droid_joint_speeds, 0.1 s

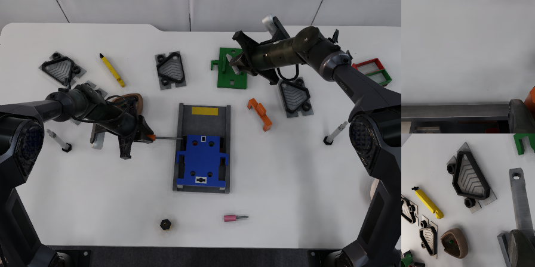R joints 12 120 -90 46 41 9, 483 -97 158, 33 60 -73, -34 -64 -69, 11. L joints -9 119 -60 -50 42 -57, 327 140 50, -3 -51 -86, 100 -5 -1, 16. Camera -1 1 858, 38 0 -92, -1 -100 0

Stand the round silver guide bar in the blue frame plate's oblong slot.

[0.15, -0.16, 0.22, -0.01, -0.06, 0.78, 1.00, 0.00, 0.00, 0.00, 0.00, 0.00, 0.00, 1.00]
